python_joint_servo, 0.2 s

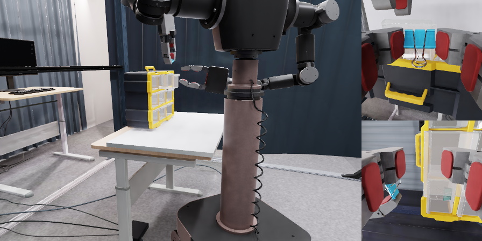R joints -102 94 -141 85 -6 18 -96, 489 52 294, 63 76 14, 7 12 -99, 53. L joints -33 91 3 -58 -115 89 72, 463 137 369, 21 -19 -96, -68 68 -29, 40. Camera -808 679 355, 88 -42 -23, -43 -90 0
right.servo_j([-1.788, 1.641, -2.463, 1.479, -0.108, 0.315, -1.684])
right.gripper.move(0.053)
left.servo_j([-0.574, 1.586, 0.052, -1.009, -2.005, 1.547, 1.253])
left.gripper.move(0.040)

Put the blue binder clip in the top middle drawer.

left.servo_j([-0.565, 1.626, 0.064, -0.929, -2.004, 1.547, 1.293])
left.gripper.move(0.039)
